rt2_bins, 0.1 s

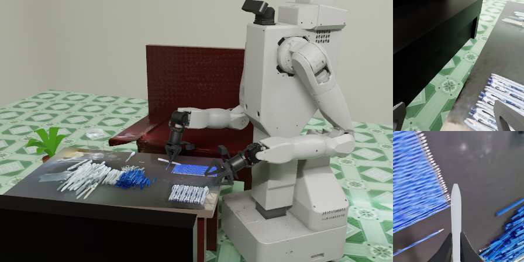R 500 -116 62, 26 16 -95, 73 61 31, 8. L 437 258 131, 92 2 -40, 2 -100 -1, 89. Camera 987 1650 880, -31 -89 -34, -94 33 0

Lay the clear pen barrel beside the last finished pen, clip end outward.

0 131 138 128 127 130 142 255 128 128 128 128 128 128 2
